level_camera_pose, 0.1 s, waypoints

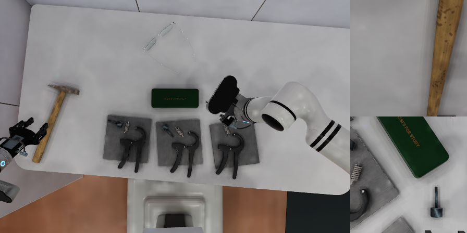R 163 789 64, -12 99 7, 54 0 84, 35. L -427 780 22, 22 77 60, -94 0 34, 42. Camera 868, 0 100 6, 100 0 0
R541697266488599507554500584035 L393695256522577560406500534042

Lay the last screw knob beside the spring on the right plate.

R541697266487599507556501583036 L393695255522577560406501534043
